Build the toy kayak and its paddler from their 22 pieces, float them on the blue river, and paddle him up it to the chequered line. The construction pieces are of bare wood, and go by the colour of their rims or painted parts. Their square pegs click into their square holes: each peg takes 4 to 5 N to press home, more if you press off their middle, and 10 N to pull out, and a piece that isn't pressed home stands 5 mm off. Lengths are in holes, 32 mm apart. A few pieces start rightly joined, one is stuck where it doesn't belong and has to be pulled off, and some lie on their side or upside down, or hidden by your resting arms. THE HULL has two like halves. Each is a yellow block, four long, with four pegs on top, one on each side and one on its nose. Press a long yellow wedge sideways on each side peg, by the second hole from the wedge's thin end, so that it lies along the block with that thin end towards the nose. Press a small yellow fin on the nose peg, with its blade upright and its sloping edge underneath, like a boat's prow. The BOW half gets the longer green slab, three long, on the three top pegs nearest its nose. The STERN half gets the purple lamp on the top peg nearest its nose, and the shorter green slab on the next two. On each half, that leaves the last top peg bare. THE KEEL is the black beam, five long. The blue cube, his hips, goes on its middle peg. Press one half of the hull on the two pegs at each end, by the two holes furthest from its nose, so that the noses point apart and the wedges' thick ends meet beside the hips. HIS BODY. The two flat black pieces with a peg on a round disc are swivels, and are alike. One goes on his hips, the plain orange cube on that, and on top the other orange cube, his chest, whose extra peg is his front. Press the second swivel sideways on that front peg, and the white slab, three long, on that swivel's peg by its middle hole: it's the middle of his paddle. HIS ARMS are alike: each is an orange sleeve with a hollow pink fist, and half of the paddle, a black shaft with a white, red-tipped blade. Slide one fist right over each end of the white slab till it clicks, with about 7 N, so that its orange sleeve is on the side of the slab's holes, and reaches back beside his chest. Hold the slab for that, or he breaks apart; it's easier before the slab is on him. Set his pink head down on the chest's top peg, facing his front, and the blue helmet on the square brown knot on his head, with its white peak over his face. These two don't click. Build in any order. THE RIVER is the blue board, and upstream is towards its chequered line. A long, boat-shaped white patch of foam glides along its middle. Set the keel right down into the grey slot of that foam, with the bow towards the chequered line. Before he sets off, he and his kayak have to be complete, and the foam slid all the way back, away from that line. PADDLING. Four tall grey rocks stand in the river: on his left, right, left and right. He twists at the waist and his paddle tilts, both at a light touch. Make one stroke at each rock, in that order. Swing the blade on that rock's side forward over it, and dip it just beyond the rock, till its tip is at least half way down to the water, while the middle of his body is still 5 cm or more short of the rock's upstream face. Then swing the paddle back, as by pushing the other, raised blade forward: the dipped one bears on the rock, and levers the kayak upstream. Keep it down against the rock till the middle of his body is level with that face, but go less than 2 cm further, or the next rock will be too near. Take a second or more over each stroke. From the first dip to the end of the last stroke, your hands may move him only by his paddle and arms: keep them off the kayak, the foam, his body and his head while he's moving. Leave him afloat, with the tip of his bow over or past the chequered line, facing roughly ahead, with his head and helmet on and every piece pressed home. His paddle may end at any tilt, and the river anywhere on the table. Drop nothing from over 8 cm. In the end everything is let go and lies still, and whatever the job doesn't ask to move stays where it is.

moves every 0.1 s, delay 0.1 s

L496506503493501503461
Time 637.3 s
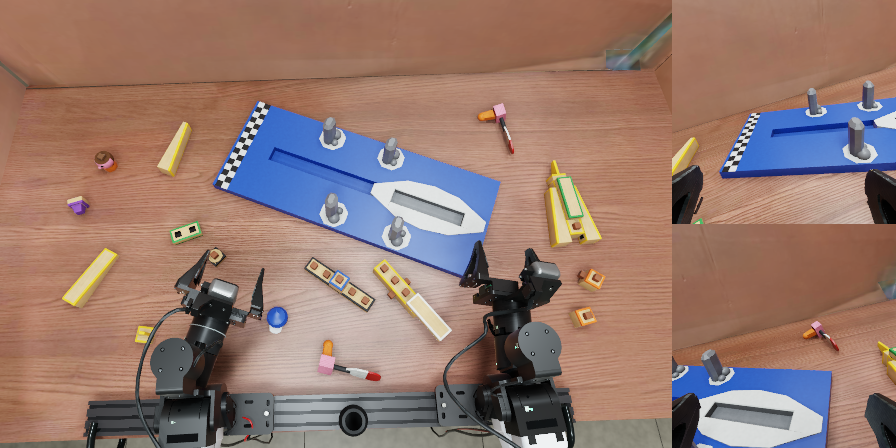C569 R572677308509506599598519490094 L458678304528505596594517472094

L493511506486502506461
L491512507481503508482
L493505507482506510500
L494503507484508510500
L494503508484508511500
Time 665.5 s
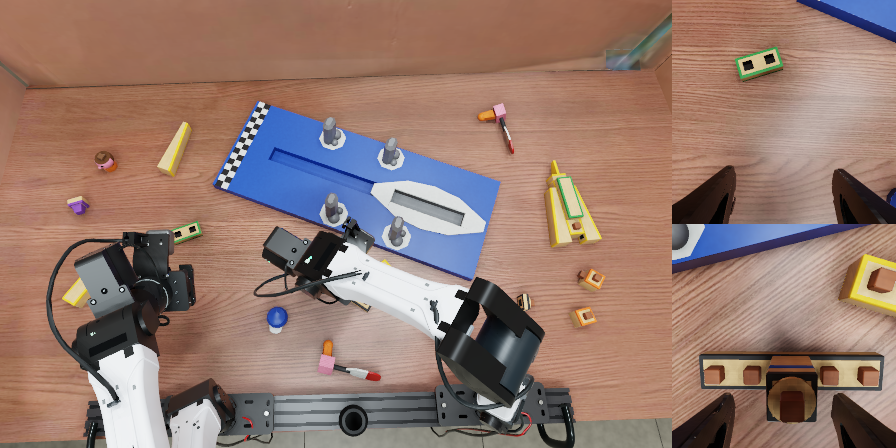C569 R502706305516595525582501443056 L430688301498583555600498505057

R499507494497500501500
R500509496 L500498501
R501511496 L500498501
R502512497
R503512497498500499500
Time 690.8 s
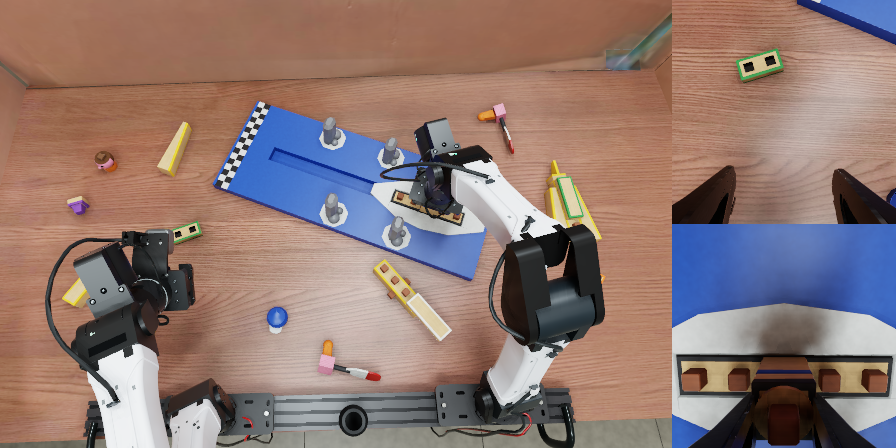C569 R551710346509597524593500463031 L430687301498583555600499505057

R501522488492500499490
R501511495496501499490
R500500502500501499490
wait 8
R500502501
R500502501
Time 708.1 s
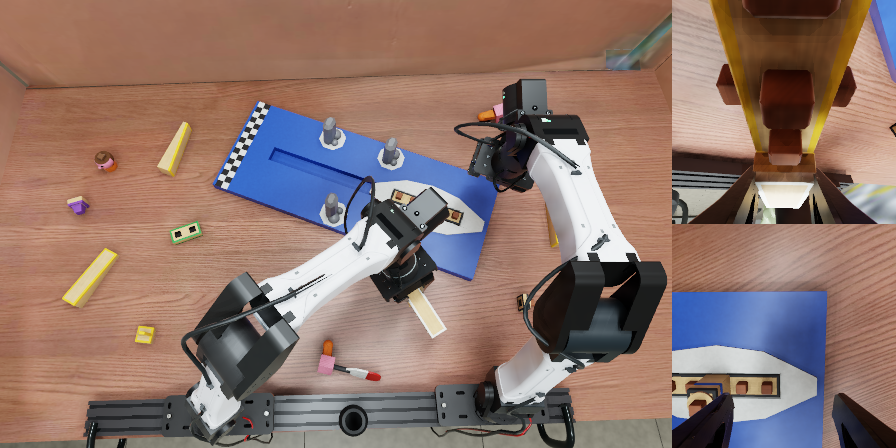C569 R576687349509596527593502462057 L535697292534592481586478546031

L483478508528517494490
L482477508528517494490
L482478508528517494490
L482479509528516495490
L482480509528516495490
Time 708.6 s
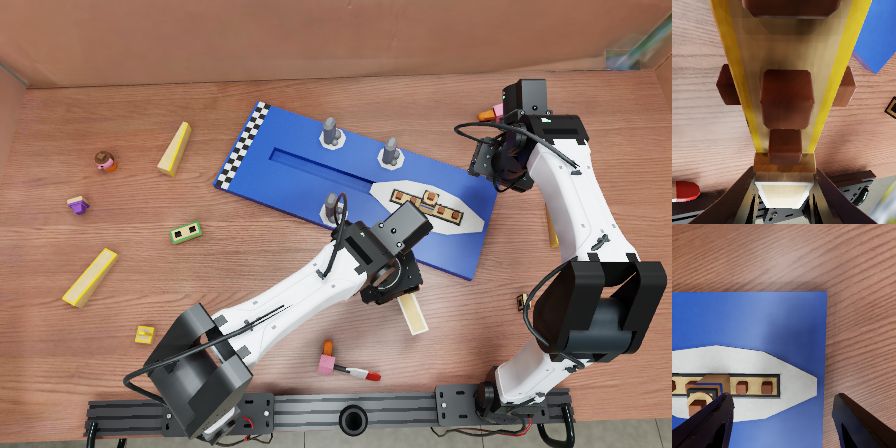C569 R576687349509596527593502462057 L529693294541591500590460519031

L482480509528516495490
R489506492496505504494 L481481509528516495490
R477512483491509509494 L482481510528515495490
R479511486492509509500 L485484509522511497490
R476509485491512511500 L484484510522510497490
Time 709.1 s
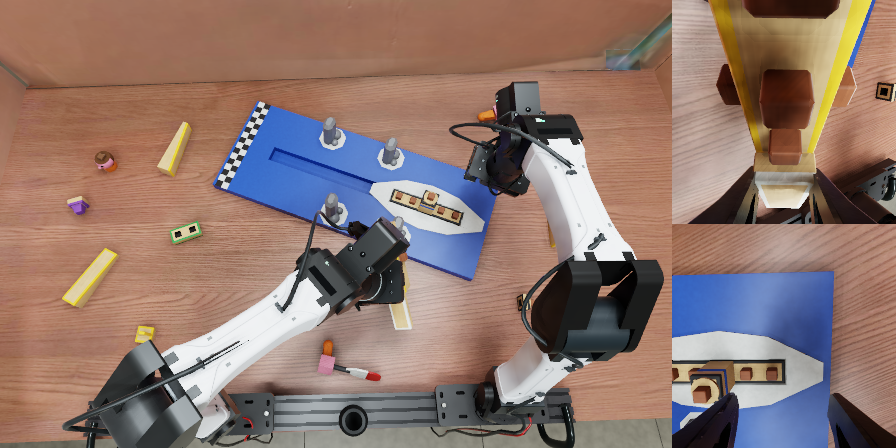C569 R571689345504598520591504459052 L525691294549586514587452492031

R473507481489515513500 L483484512524511496490
R466504478487517515500 L480483512526512495490
R463501478487518516500 L480482512527513495490
R463498478487519516500 L480483511527513495490
R462496478487520516500 L481484509527514496490
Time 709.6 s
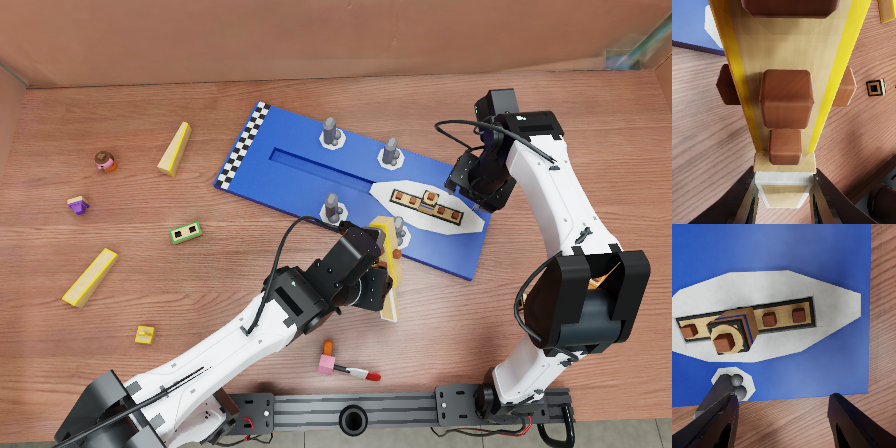C569 R558690334489599501581509442052 L519688297560575529579451464031

R461494478486520516500 L482485508527515496490
R461492477485520517500 L483485506527516495490
R461488477485520517500 L484485505527516495490
R461486476485520517500 L485486503527517495490
R460482475484519517500 L486486502526517494490
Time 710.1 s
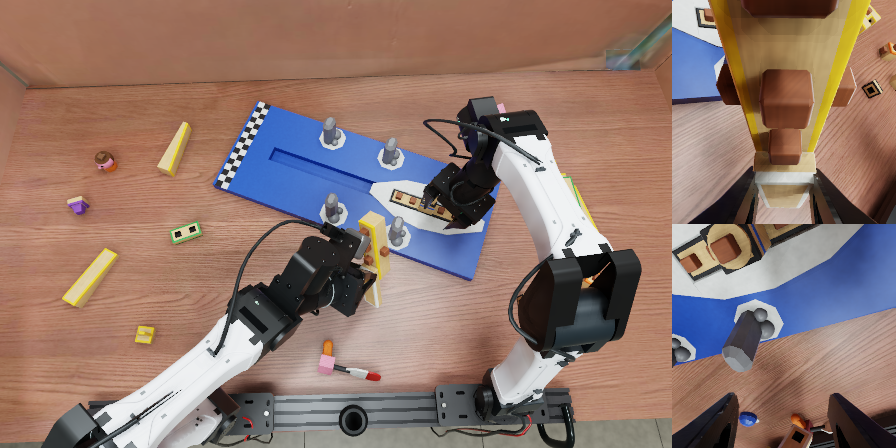C569 R546688326471595487567510426052 L514687300569561538569459440031

R460479474484519517500 L486487501526517495490
R471483481489515513500 L491488499519513496490
R472479480490515512500 L492488498520513496490
R471476474487515513500 L491488500522514495490
R476481475488512511500 L491489499518511496490
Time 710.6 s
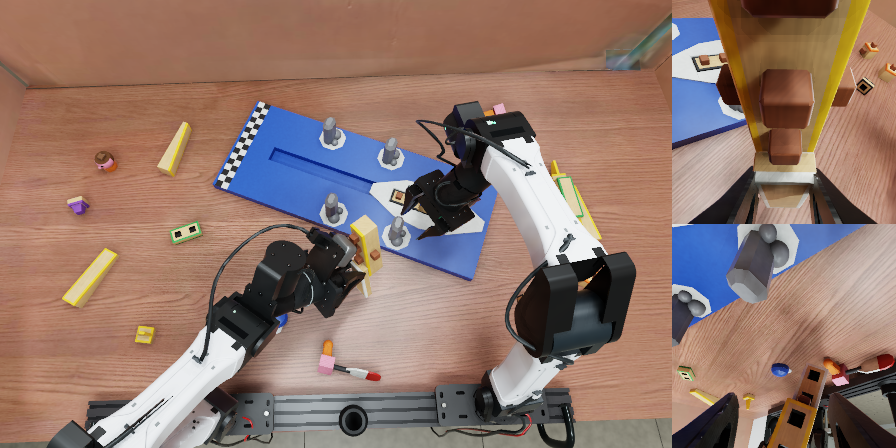C569 R532681319452585479550508414052 L509686302579547539555472421031

R476478476488513511500 L492491498518512496490
R478477476487513511500 L492490498519512495490
R477475475487512511500 L491491498518511496490
R484481481490509508500 L494494496513509498490
R487486485492507508500 L493495497516511497490
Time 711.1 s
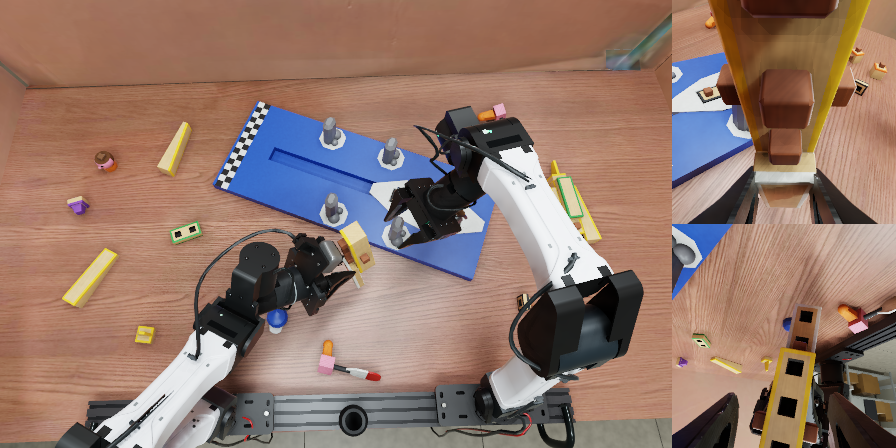C569 R524674313440576477540503408052 L506685303586536537545485412031

R489488488493505509500 L490496500520513495490
R488494487494504507500 L492499498515511497490
R489499487496503504500 L496499493509508499490
R490502486496503502500 L499495494507505499490
R493503488497504500500 L499493497506503499490
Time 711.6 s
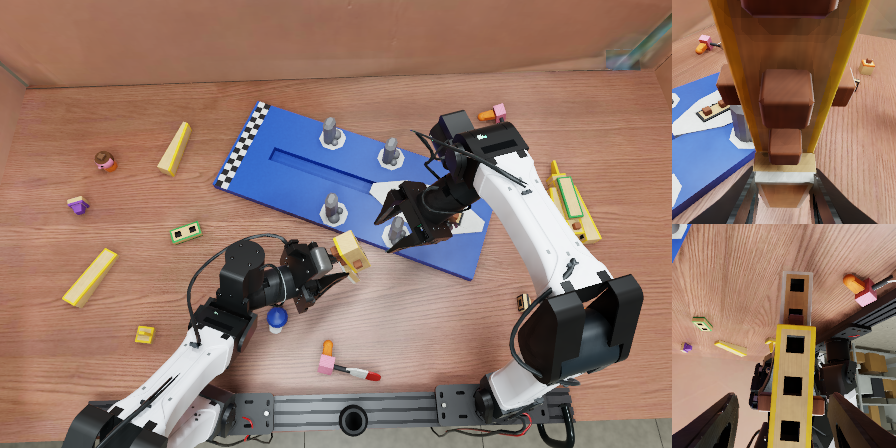C569 R520673311436572475537501407052 L505686303590529533536493407031

R494503488497504500500 L498493499505501499490
R495503488496503499500 L497494500504501499490
R496504488496503499500 L497494501504500499490
R497504490497503499500 L497494501504500499490
R499503491498503500500 L498494501504500500490
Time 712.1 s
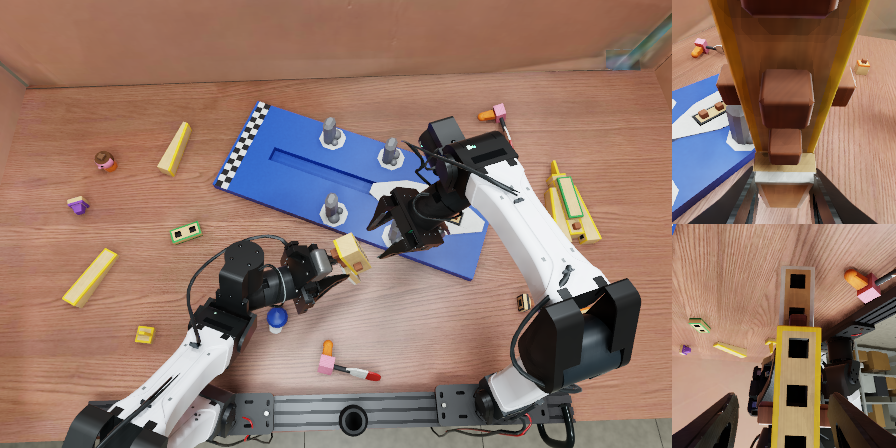C569 R518675310436572475536499407052 L505686303590529532535494407031

R501501492 L498494501504500500490
R501500492 L498494501504500499490
R501499493 L498493501505500499490
R501499493 L498493501504500499490
R501500493 L498494501504500499490
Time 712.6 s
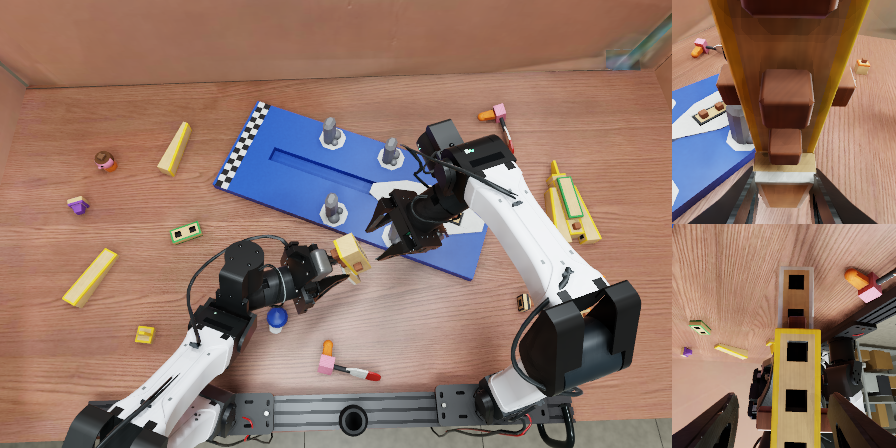C569 R517675309436572475535499406052 L505686303590529532535494407031

R501499493 L498494501504500499490
R501499493 L498494501504500499490
R501499493 L498494501504500500490
R501499493 L498494501504500500490
R501499493 L498494501504500499490
R501499495 L498494501503500499490
R500500497 L498495501503500499490
L498495500
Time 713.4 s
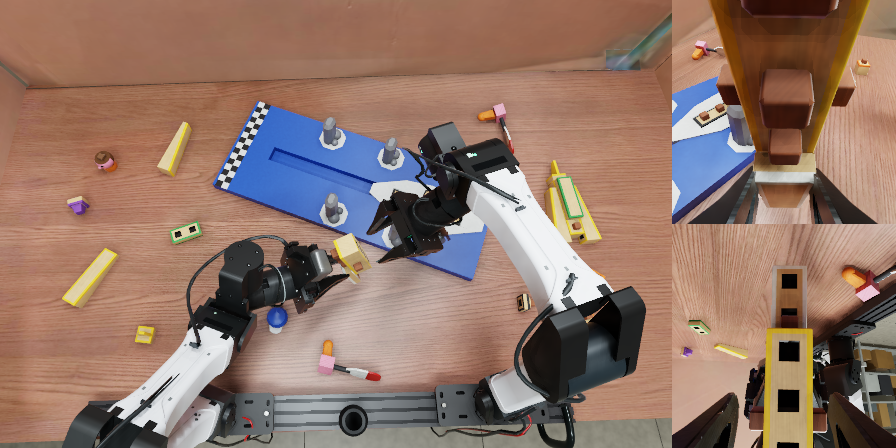C569 R518675308435572476534498406052 L505685303590528532535495406031

L498495500
L498496501
L498496501
L498496500
L497496501
L497496501
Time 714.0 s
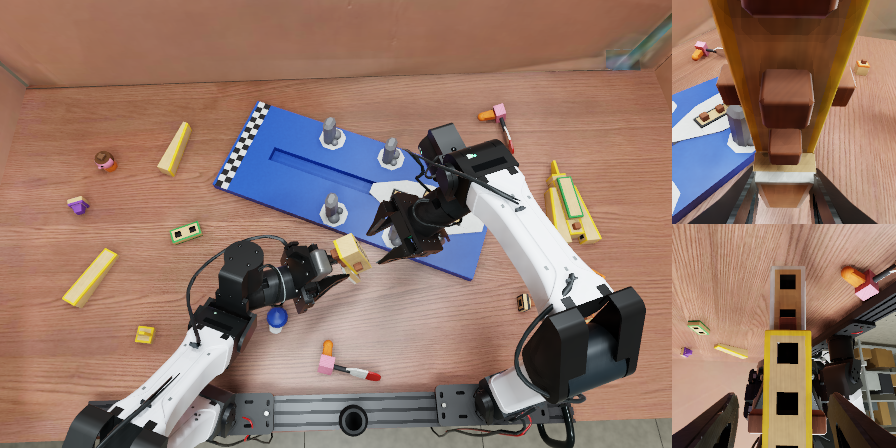C569 R518675308435572475534498406052 L505685303590528532535495406031

L498496500
L498496500
L498496500
L498496500
L498496500
R497505498 L498496500
R493509497 L498496500
R491511495498500500500 L499496500
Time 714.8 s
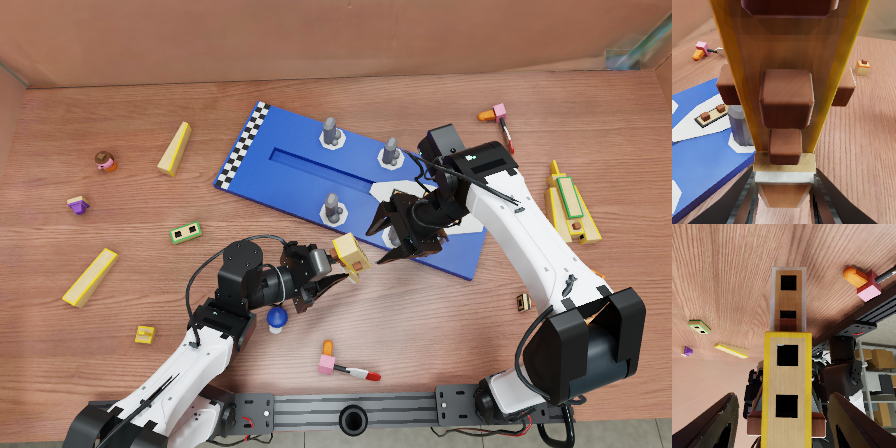C569 R516677307435572476534500406052 L504685303590528532535495406031

R491512495 L499496500
R491512495497501501500 L499496500
R492512495 L499496500
R494508496 L499496500
R496501497497501501500 L499496500
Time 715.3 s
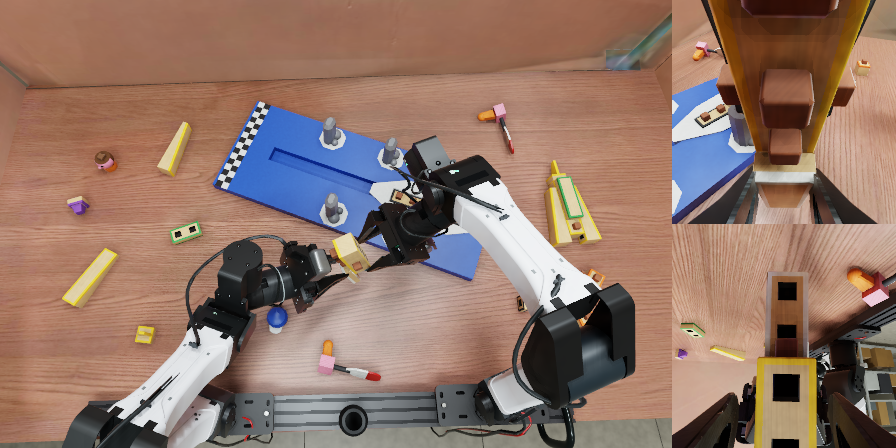C569 R513682306434571475534498406052 L504685303590528532535495406031

R496497498498501503500 L499496500
R496500499 L499496500
R496503498499500501500 L499497500
R497506498
R497508498499500498500
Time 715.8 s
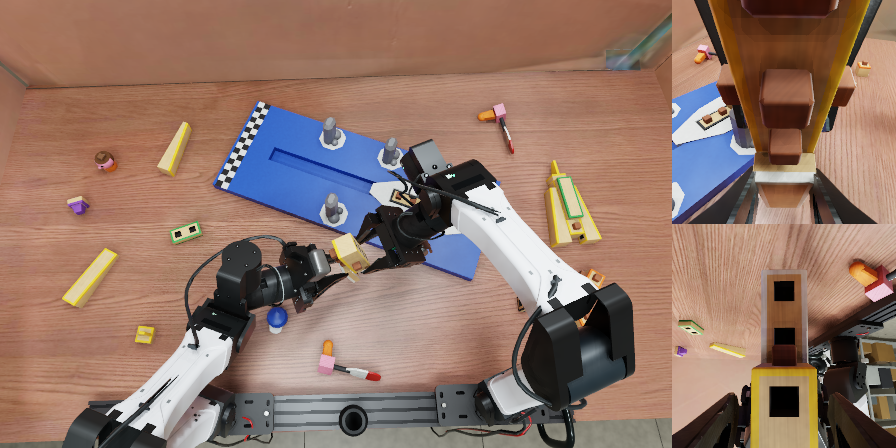C569 R511682305433569474534498406052 L504684303590527533535496406031

R498507499
R499505499
R501504501
R502504501
R502504501
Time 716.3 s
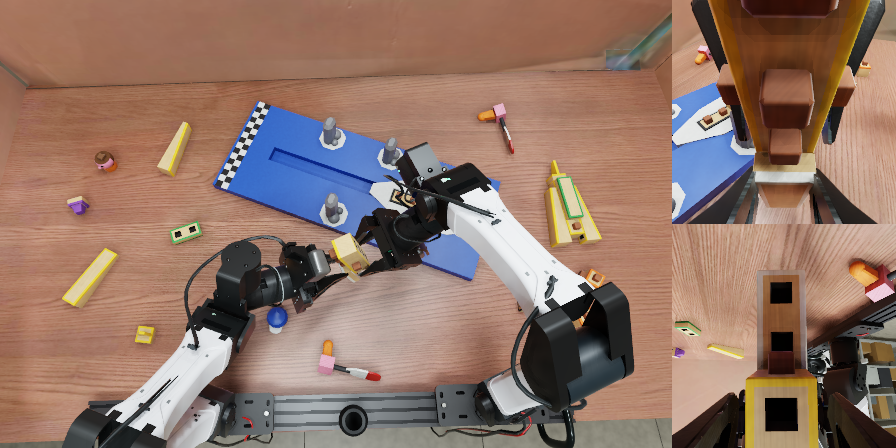C569 R510683304433570474534497406052 L504684303591527533535497406031

R502504501
R502504501
R502504501
R502503502
R501503502
R501503502
R501503502
R501503502
R501503502
R501503502
R501503502
R501502501
R501502501
R500502501
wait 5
R500501501500500500466
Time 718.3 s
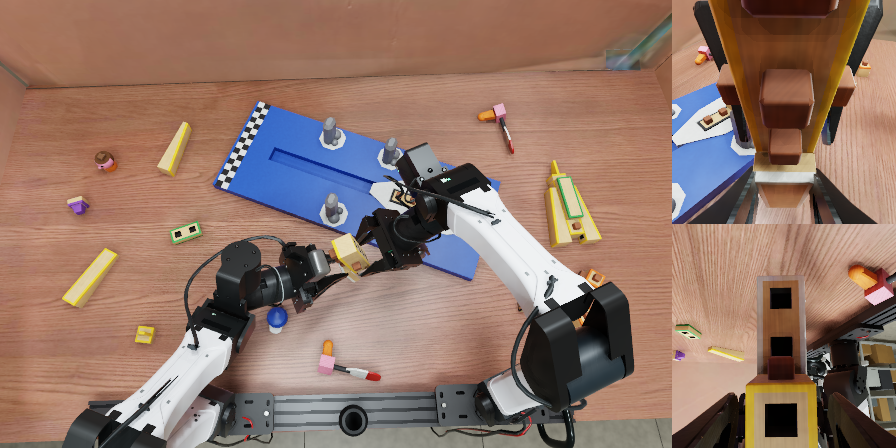C569 R511684304434570474534497406052 L504684303591527533535497406031

R500501501500500500466
R500501500500500500484
R500501500500500500487
R501501500500500500487
R501501500499500500487
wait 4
R503501503501501498490 L498503500499499501490
R507501506502502497490 L497506500498498501490
R510502508503503496490 L495509500497498502490
R513503510503503494490 L493513500496497502490
R515503512504504494490 L491515500495496503490
R517503515505504493490 L490518500494496503490
R521504517506505492490 L488520500493495503490
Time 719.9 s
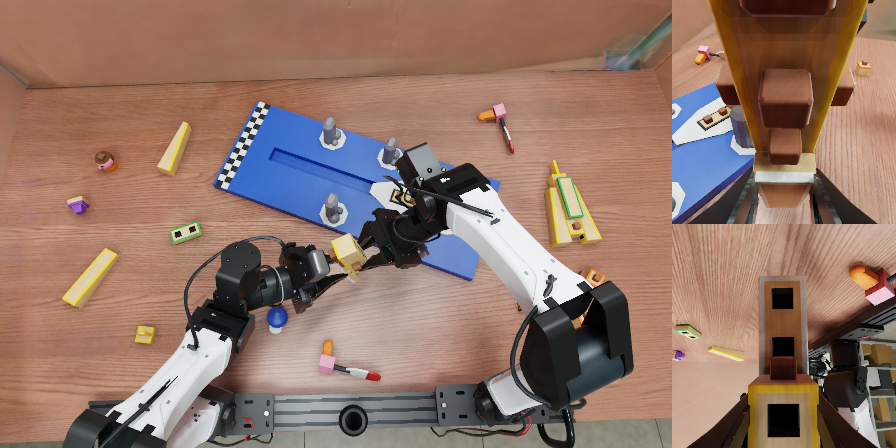C569 R510684304433570474534497406031 L504684303591527533535496406031

R524505519507505491490 L486523499493494504490
R526504519507505490490 L485523499493494504490
R526502519507505491490 L486521499494495504490
R513495509505500497490 L492506500
R506490506504498501490 L493503498500499501490
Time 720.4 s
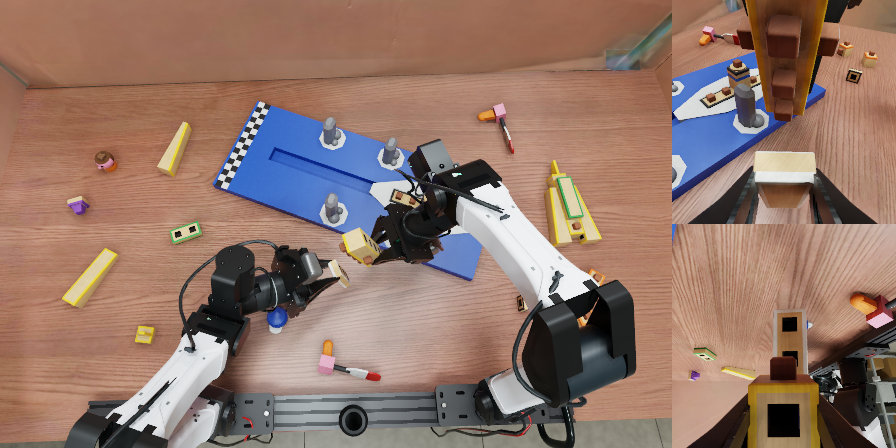C569 R517687308439577479529496404031 L500689302588531535539492408031

R504487505503497504490 L493500497501501500490
R502486504502497505490 L494499495501502499490
R501486503502497507490 L493497493502504498490
R500484503502497508490 L493497491502504498490
R499485504502497508490 L496500492500504499490
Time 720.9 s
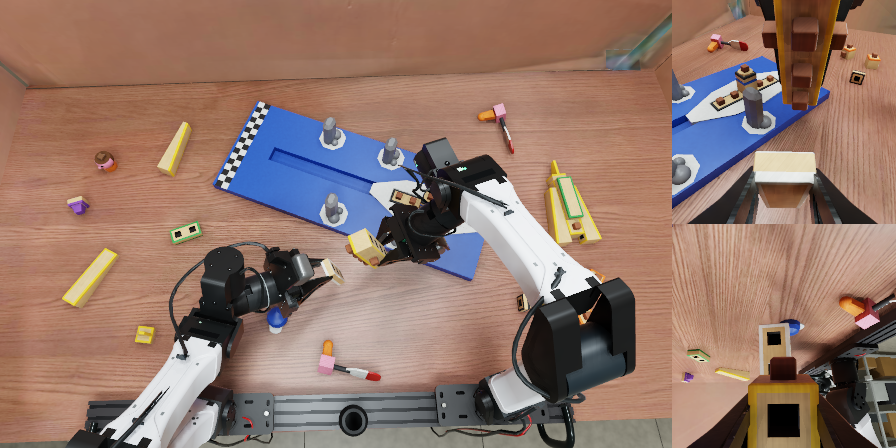C569 R520685307439575475531494405031 L496687302589528537539496408031

R498486506503498507490 L499502493499503500490
R497488506503499506490 L500503495
R497488505503499505490 L500503497
R497488505503500504490 L500503498
R497489505503500504490 L500504498
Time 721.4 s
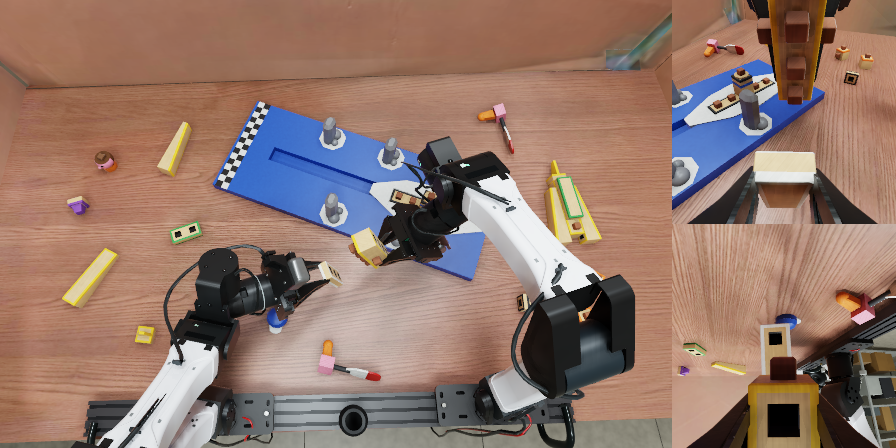C569 R520685307438574474533494406031 L496686301590527535537497407031

R497489505503500504490 L500504498
R497489505503500504490 L500504498
R497489505503500504490 L500504498
R497489505503500504490 L500504498
R497489505503500504490 L500504498
R498490504502500504490 L500503499
R499493503502500503490 L500503499
R500496501 L500502499
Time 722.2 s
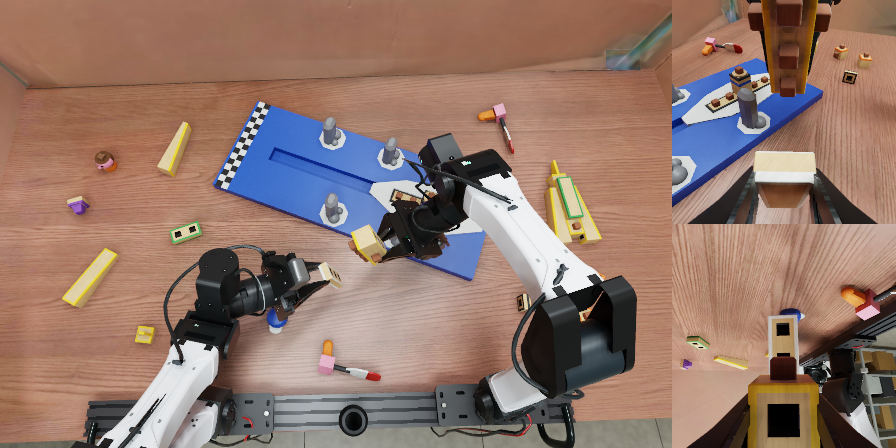C569 R519683308436573475533497406031 L496687300590528534537496407031

R500497500 L500502500
R500497500
R500497500
R500497500
R500497500
R500498500
R501498500
R501498500
R501498500
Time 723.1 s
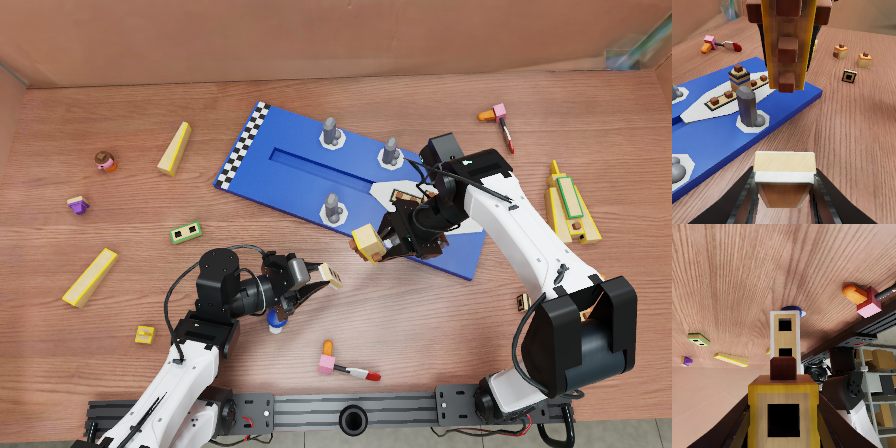C569 R519683308435572475533497406031 L496687300590528534537495407031

R500498500
R500498500
R500498500 L487500501497500507490
L473500502493499514490
R500498500 L466487508500501518490
L466477515509504519490
L465484515510505521490
L463494515507504524490
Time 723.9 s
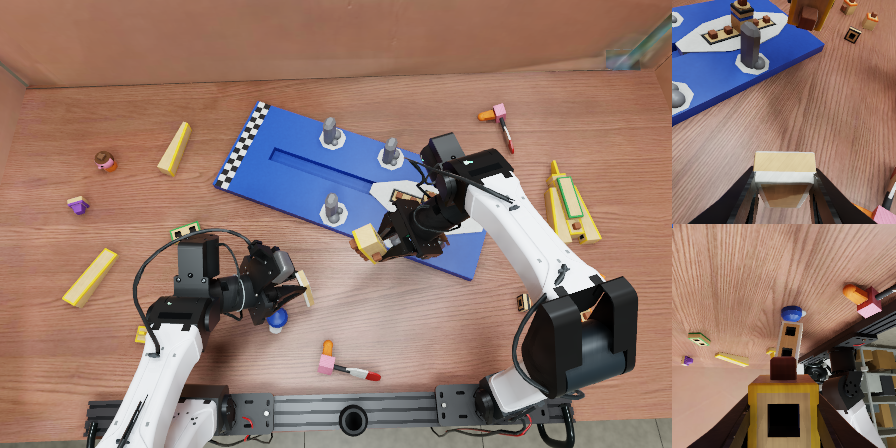C569 R519682308435572476533498406031 L483690298580554525542479412031

L460500514505504526490
L458503514503504527490
L456506514501503527490
L454508513499503528490
L453510511497502528490
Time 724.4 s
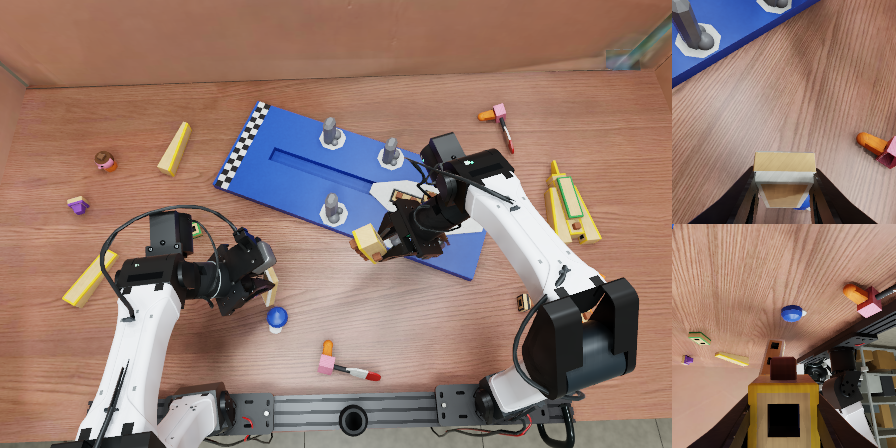C569 R519682308435572476533498406031 L467691300562576518544485412031

L452511510496502528490
L451511509494501528490
L450511508493501529490
L450512507493500529490
L449512506492500529490
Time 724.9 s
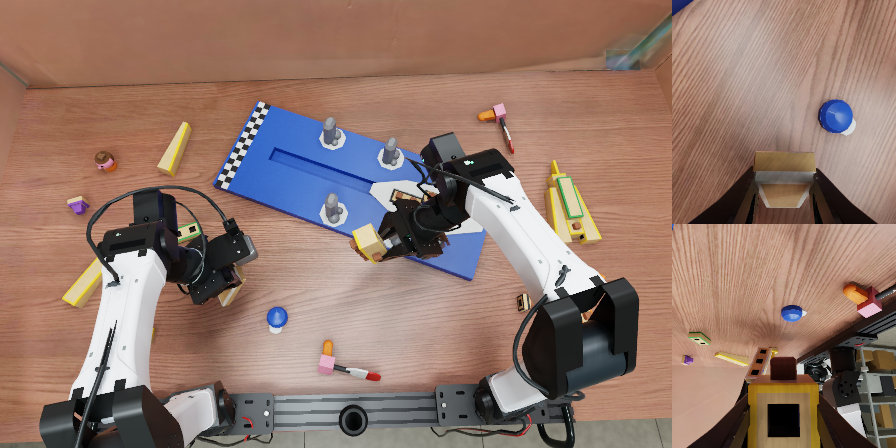C569 R519682308435572476533498406031 L451696302536593508547489412031

L448512505491499529490
L448512506490499529490
L447512505490499529490
L447512504490499529490
L446511504490499530490
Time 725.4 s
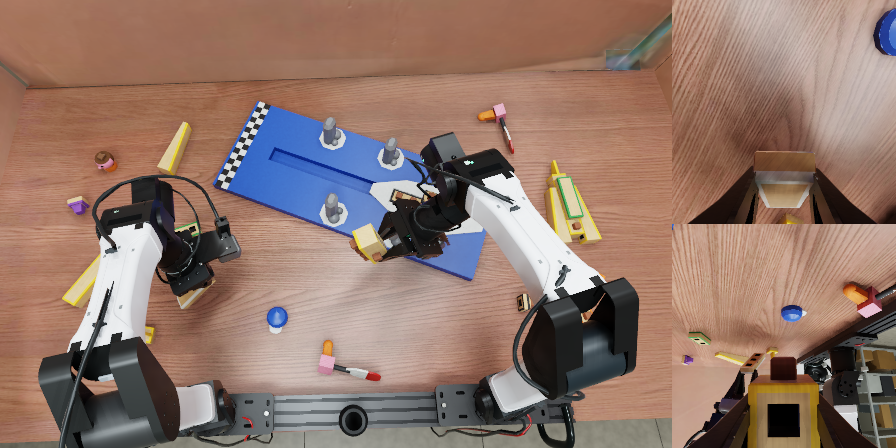C569 R519682308435572476533498406031 L433703302504600491551490414031

L446511505490499530490
L445512507491499530490
L445513507491498530490
L447515506491498530490
L451514506492497528490
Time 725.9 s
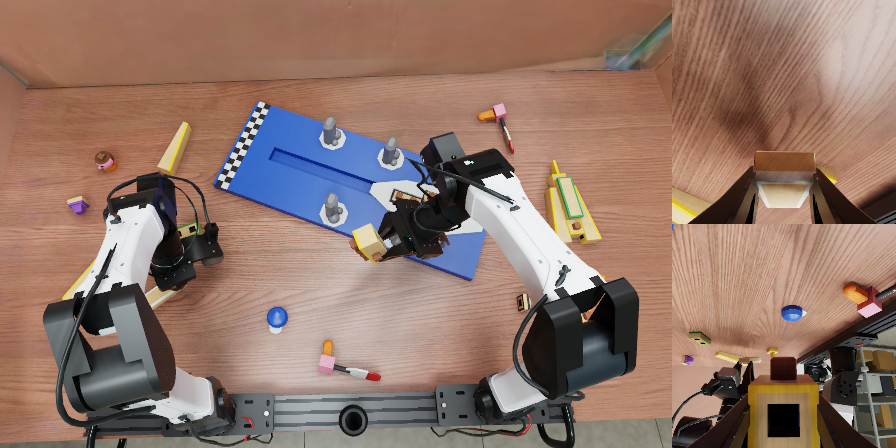C569 R519682308435572476533498406031 L417712303475594476552493415031

L459509505494498524490
L470509505498498518490
L480509506500498513490
L486511503500498509490
L490512499499498507490
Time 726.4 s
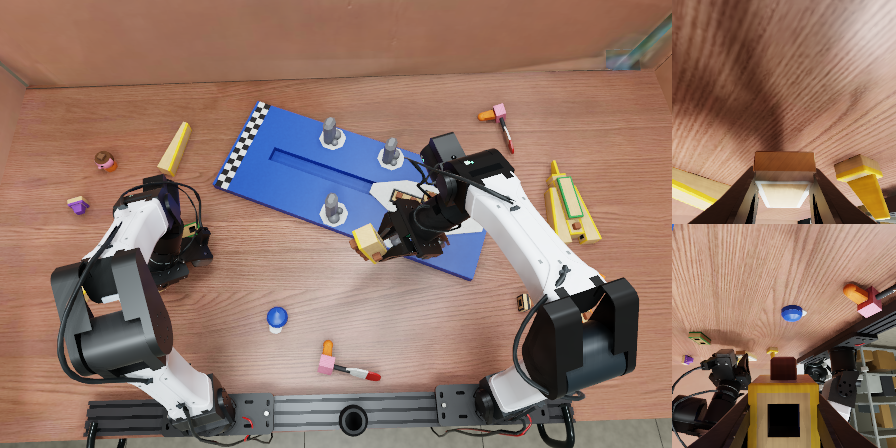C569 R519682308435572476533498406031 L410718305463589474553497415031

L492510497499498506490
L491504496498499507490
L490500496498499508490
L491502497499499507490
L493505498499498506490
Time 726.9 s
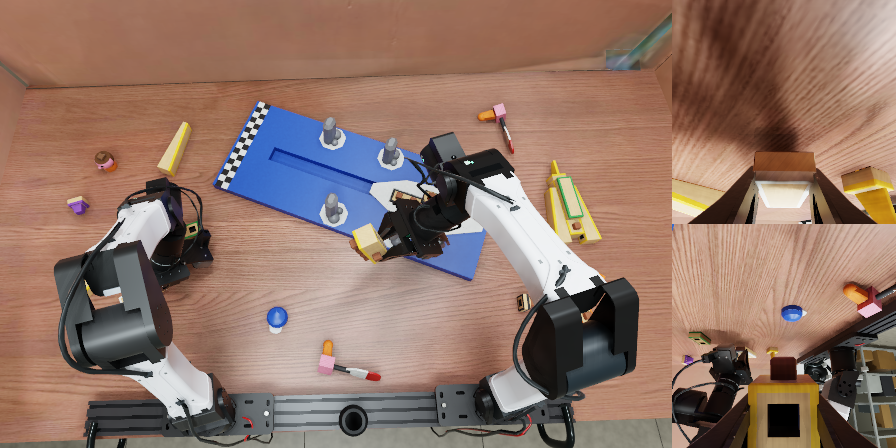C569 R519682308435572476533498406031 L409720304461588474553498415031

L495507498499498504490
L496508497499498504490
L496505498500498504490
L496503497499498504490
L496501498499498504490
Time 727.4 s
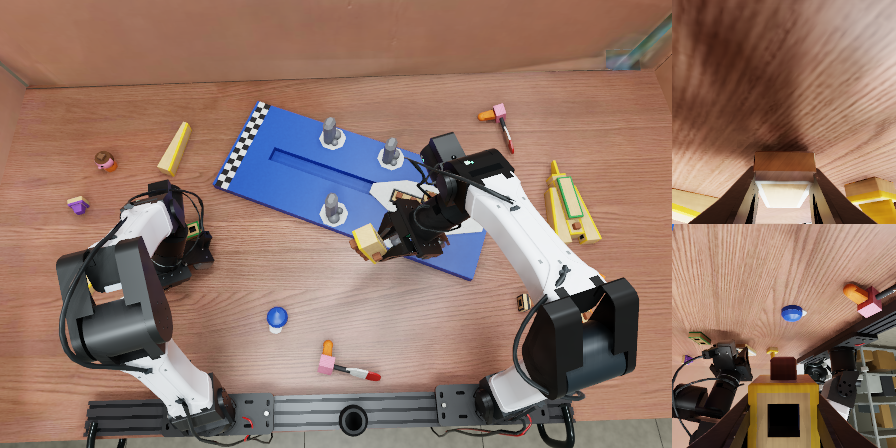C569 R519682308435572476533498406031 L409722304461588473553498415031

L496501498500498504490
L496501498500498504490
L496501498500498504490
L496501498499498504490
L496501498499498504490
L496501498500498504490
L496501499500499504490
L496501498499499504490
L496501498500499504490
L496501498500499504490
L496501498499499504490
L497501498499498503490
L497501498499498503490
L496501499500499503490
L496501500500499503490
L496501499500498503490
L497501498500499503490
L497501499500499503490
L497501498499498503490
L497501498499498503490
L496501499500499503490
L496501500500499503490
L497501499500498503527
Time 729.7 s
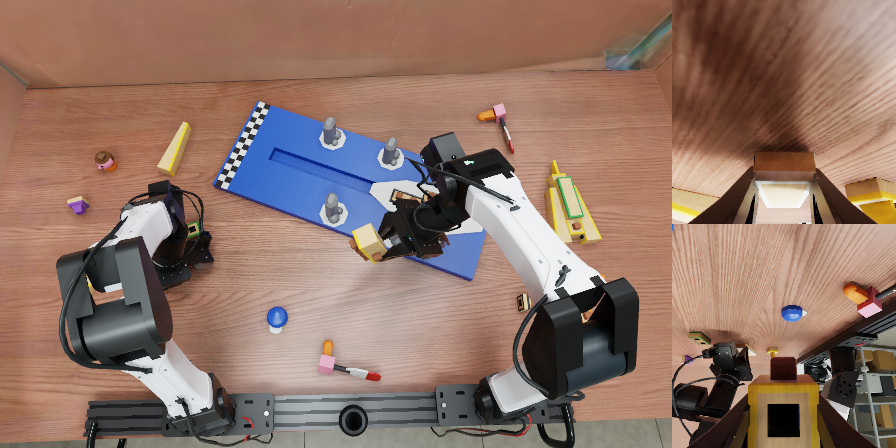C569 R519682308435572476533498406031 L409722304461588473553498415031

L497501498500498503527
L496501499500499503517
L497501498499499503500
L497501498499499503500
L497501498500499503500
L495483504502498504500
L494465508504498504500
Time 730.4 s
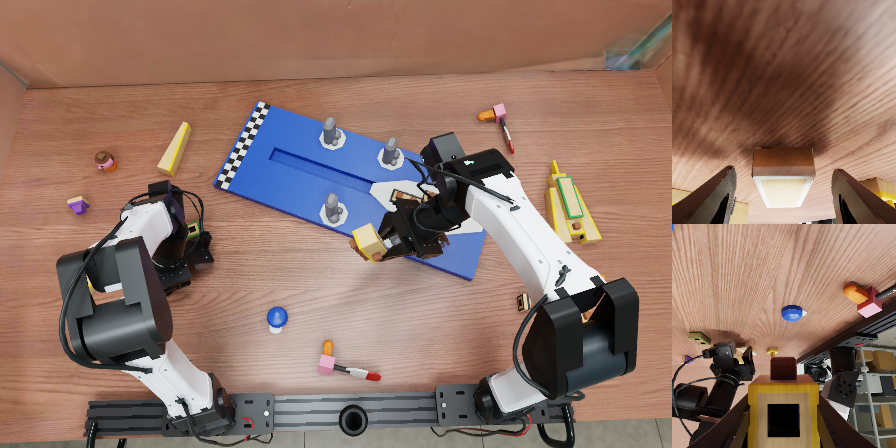C569 R519682308435572476533498406031 L409722304461588472553497415056

L493456509507493505500
L492452511512487507500
L493463504513480507500
L494474500513475506500
L495480498513472506500
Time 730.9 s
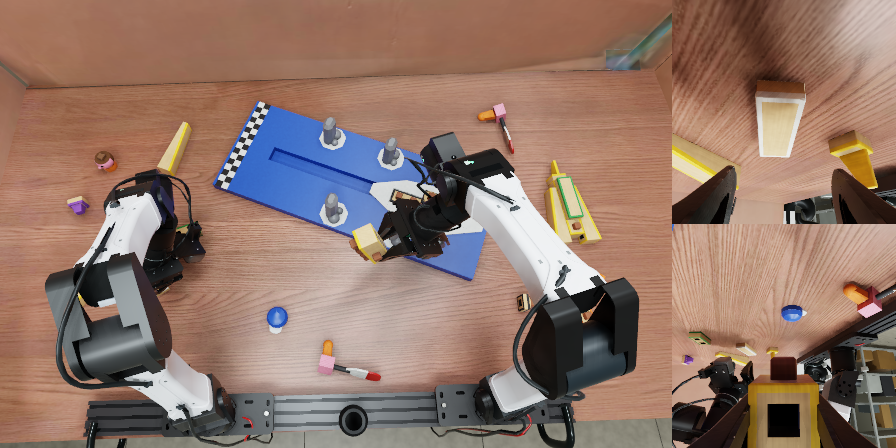C569 R519682308435572476533498406031 L408710302463588470564501424056

L495482498513471506500
L496482499514471506500
L496482499514470506500
L496483499514470506500
L496484499514470506500
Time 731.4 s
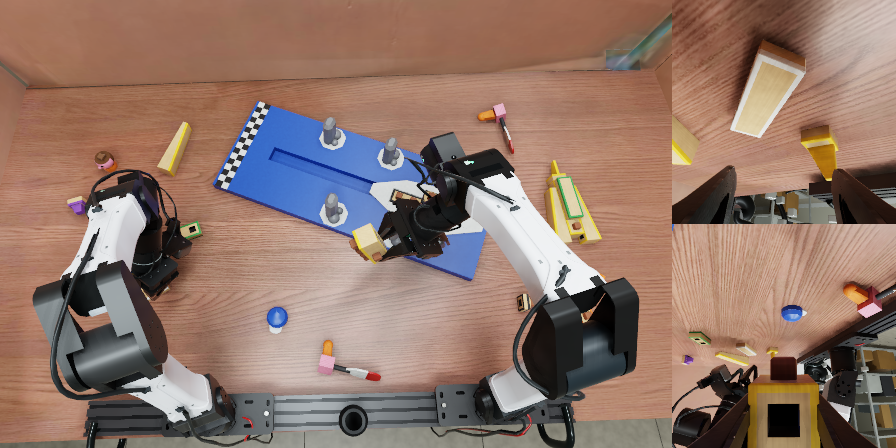C569 R519682308435572476533498406031 L408707297471589466586509450056

L496485498513470506500
L497486497513470506500
L496487497513470506500
L497487497512470506500
L498488494511470505500
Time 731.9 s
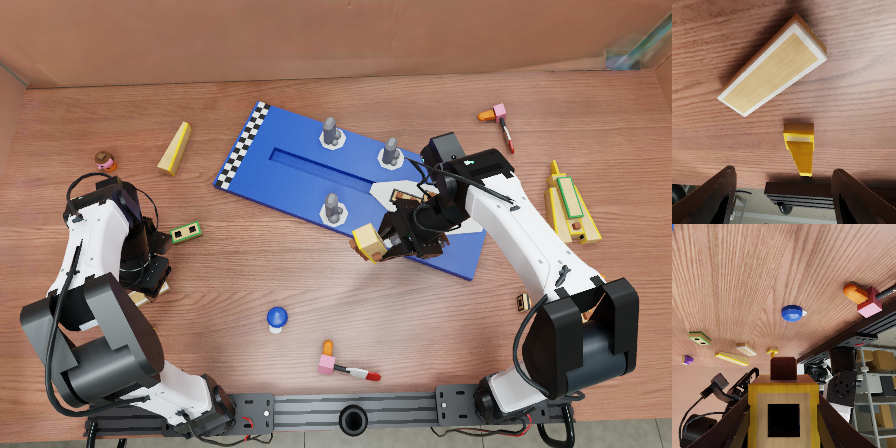C569 R519682308435572476533498406031 L407704294481593467598516487056

L498490493510470505500
L498491492510470505500
L499493490509470505500
L500494489508470504500
L500494490508470504500
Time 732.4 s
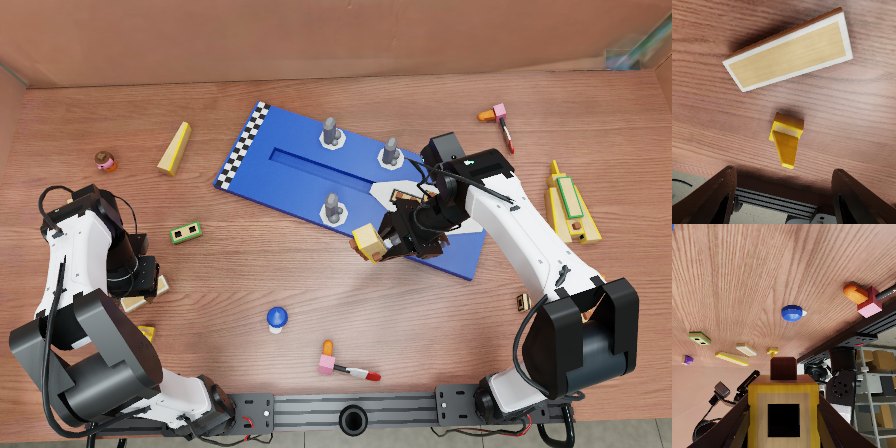C569 R519682308435572476533498406031 L407703290488595471596518520056

L500495490509470504500
L500495490509470504500
L499496490509470504500
L499496491508470505500
L499497492508470505500
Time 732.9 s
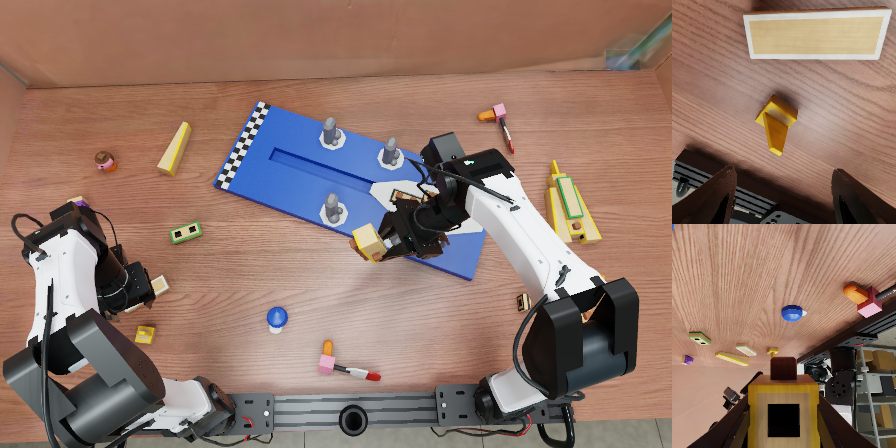C569 R519682308435572476533498406031 L407703285497597477581516556056

L498497492508470504500
L498498491508470504500
L498499491508470504500
L498500492508470504500
L498500492508470504500
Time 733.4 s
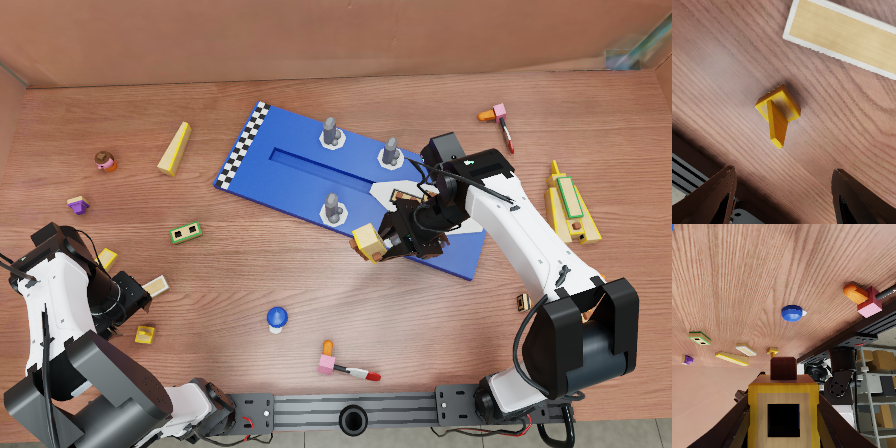C569 R519682308435572476533498406031 L407704281501599485559512580056

L498501491508470504500
L499502491507471504500
L498504491507471503500
L498506491507471503500
L498503494505478502500
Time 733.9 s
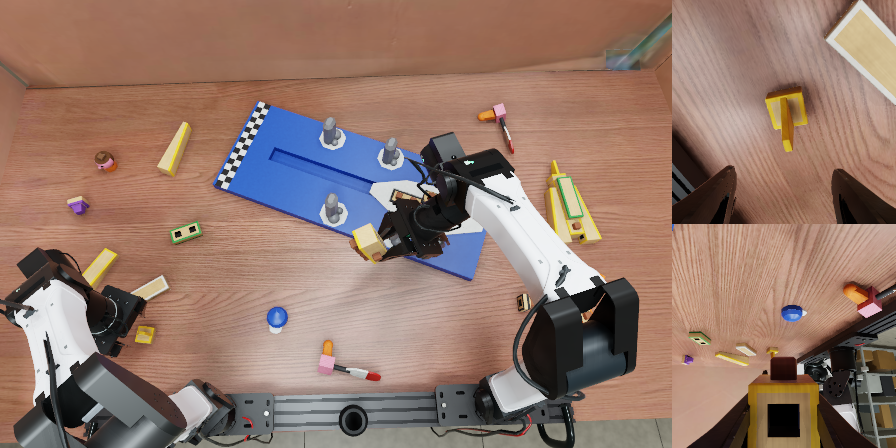C569 R519682308435572476533498406031 L407706277503600495527504596056

L499499497503486502500
L498503499502491503500
L498508499501493503500
L499510498501494502500
L498509497500494502500
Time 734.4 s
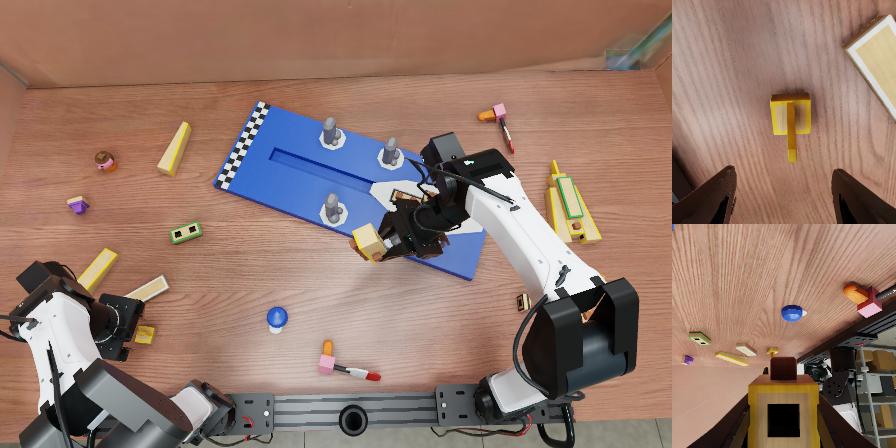C569 R519682308435572476533498406031 L407709277503600498516501599056

L498508497500495502500
L498508497500495502500
L499509497500495501500
L499509497499495501500
L499506498499496501500
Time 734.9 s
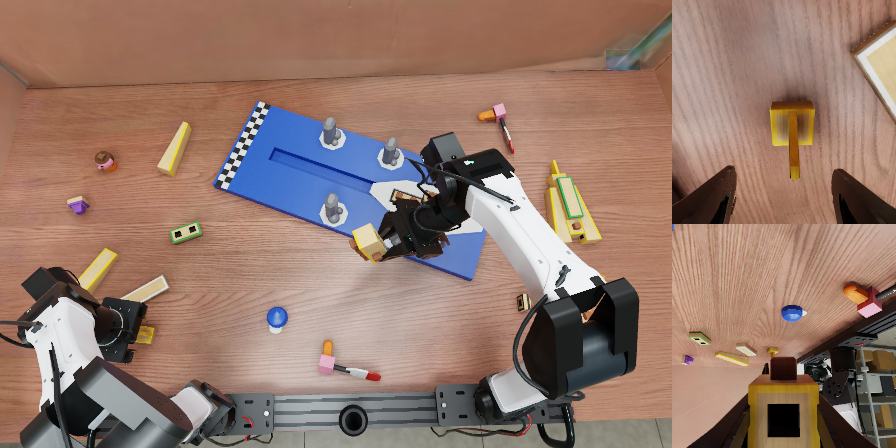C569 R519682308435572476533498406031 L407712277502600500514500599056

L499504498499496501500
L498503498499497501500
L498502498499497501500
L498502498499497501500
L499502498498497501500
L499502498498497501500
L498502498498497501500
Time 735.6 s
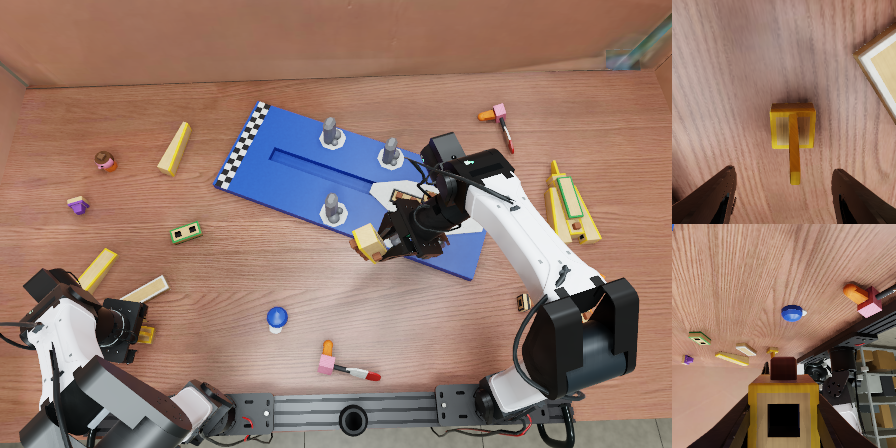C569 R519682308435572476533498406031 L407713277502600500512500599056

L498502498499498501500
L498502498
L498501498499498502500
L498501498
L498501498498498502500
L498501498
L498501498
L498501499
L498501499
L498501499
L498501499
L498501499
L499501499
L499501498
